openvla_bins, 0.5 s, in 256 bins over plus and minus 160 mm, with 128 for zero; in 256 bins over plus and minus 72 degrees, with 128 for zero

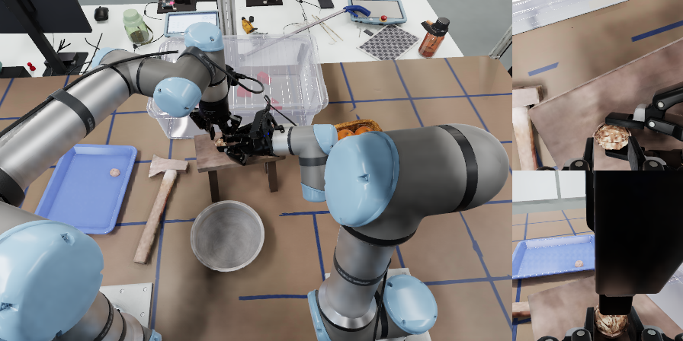R -96 -76 898, -90 0 43, 25 -83 50, 32. L -105 -97 870, 0 52 85, 97 20 -13, 33. Camera 935, -1 -52 -85

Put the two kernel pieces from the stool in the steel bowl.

128 128 128 128 128 128 1 128 131 133 128 128 128 97
